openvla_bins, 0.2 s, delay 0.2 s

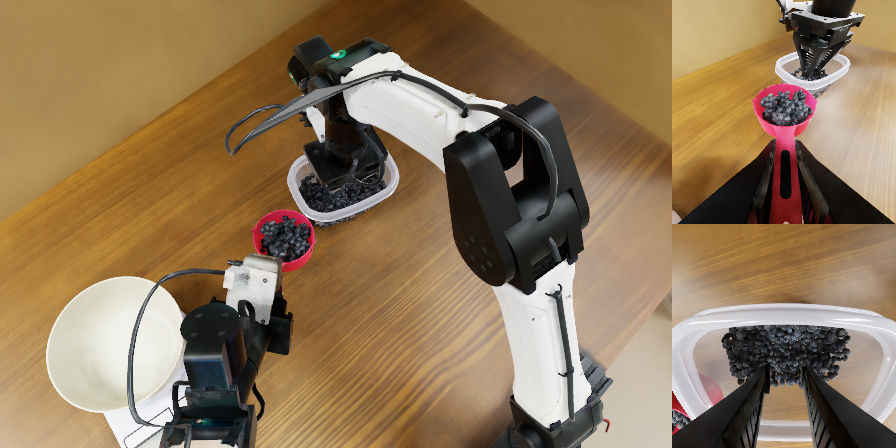R 12 -65 790, -2 39 92, 89 -40 20, 28. L -89 78 699, 19 -58 79, 98 19 -9, 19. Camera 745, 0 -43 -90

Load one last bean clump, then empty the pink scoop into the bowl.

128 128 128 128 127 128 77 128 128 128 128 128 128 0
